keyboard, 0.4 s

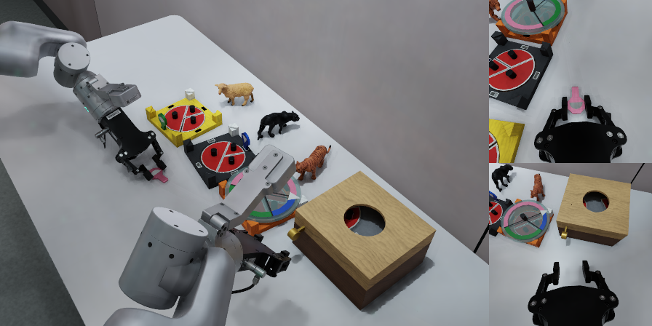R 32 583 417, 44 71 56, 79 0 -62, 38. L -182 702 697, 63 57 -53, -65 1 -76, 27. Camera 717, 0 70 71, 100 0 0

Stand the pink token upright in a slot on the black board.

L> a1 r12 s1 x27
